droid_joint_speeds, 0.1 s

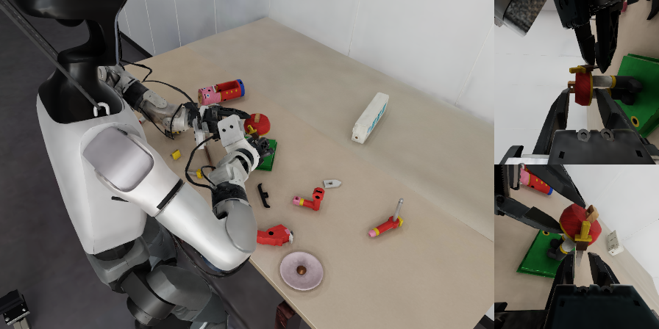R joints -36 -46 54 -25 20 30 -21, 328 -17 70, 80 50 -32, 59 -56 59, 21. L joints -42 59 -75 -15 30 14 29, 320 35 96, 71 -70 0, -1 -1 -100, 38. Camera -66 -547 624, 40 61 -69, 83 -56 0

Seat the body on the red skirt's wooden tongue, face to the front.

[0.01, 0.00, 0.00, -0.01, 0.00, 0.00, 0.00, 0.72, 0.01, 0.02, 0.00, -0.03, 0.01, 0.01, 0.01, 0.52]
